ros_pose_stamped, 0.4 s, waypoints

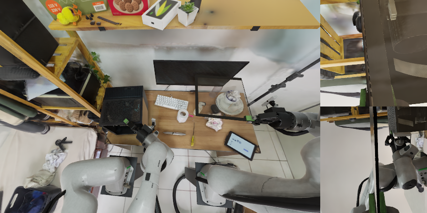R 281 -379 433, 0 100 0, 0 0 -100, 5. L 270 253 289, 56 83 0, 1 0 -100, 26. Camera 66 3 971, 43 7 -90, 8 -100 -4
right_pose: {position: {x: 0.2810, y: -0.3787, z: 0.4334}, orientation: {x: -0.708, y: 0.000, z: -0.001, w: 0.706}}
right_gripper: {position: 0.0053}
left_pose: {position: {x: 0.2703, y: 0.2526, z: 0.2895}, orientation: {x: -0.674, y: 0.207, z: -0.210, w: 0.677}}
left_gripper: {position: 0.0259}

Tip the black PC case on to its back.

right_gripper: {position: 0.0003}
left_pose: {position: {x: 0.2776, y: 0.2592, z: 0.2891}, orientation: {x: -0.675, y: 0.205, z: -0.208, w: 0.677}}
left_gripper: {position: 0.0002}
